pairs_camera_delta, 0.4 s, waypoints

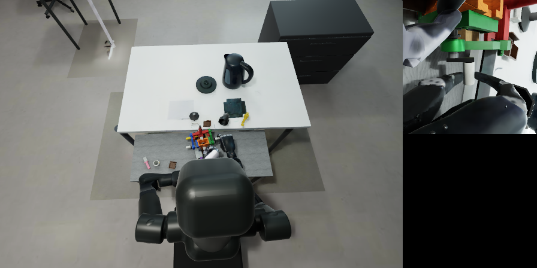R 105 26 1176, -37 -32 87, -19 -89 -41, 13, tips -1 102 165, -2 140 179, -10 98 117, -31 99 119, -48 100 120. L 53 77 1117, -21 -75 63, 98 -20 10, 13, tips -6 116 156, -7 157 166, 8 110 110, 33 113 109, 41 114 111. Camera 1092, -2 -40 -92

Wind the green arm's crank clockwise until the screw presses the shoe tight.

R: position x=+5 y=+7 z=-11 rotation rx=+0.1 ry=+0.0 rz=-0.2 grip=-13 thumb thumb_x=+0 thumb_y=+0 thumb_z=+0 index index_x=+0 index_y=+0 index_z=+0 | L: position x=+1 y=+0 z=+0 rotation rx=-0.1 ry=-0.1 rz=+0.0 grip=-13 thumb thumb_x=+0 thumb_y=-1 thumb_z=+0 index index_x=+0 index_y=+0 index_z=+0
